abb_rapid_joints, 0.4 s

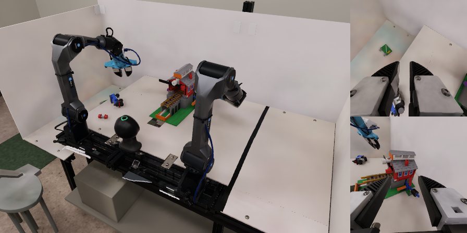R joints -8 96 -47 -79 -60 31, 402 -127 314, 56 79 -24, 82 -51 25, 70. L joints -1 93 -66 22 41 -46, 406 349 259, 47 25 -84, 54 -84 5, 23. Camera -543 -509 840, 71 40 -57, 49 -87 0
T_ROB_R: MoveAbsJ [-8.1,96.3,-46.7,-79.2,-59.7,31.0], vmax, fine, tool0;
T_ROB_R: g_MoveTo 69.6;
T_ROB_L: MoveAbsJ [-1.1,92.9,-66.3,22.1,41.1,-46.0], vmax, fine, tool0;
T_ROB_L: g_MoveTo 23.1;

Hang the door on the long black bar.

T_ROB_R: g_MoveTo 69.8;
T_ROB_L: MoveAbsJ [5.2,96.2,-67.9,13.9,40.3,-50.8], vmax, fine, tool0;
T_ROB_L: g_MoveTo 23.6;
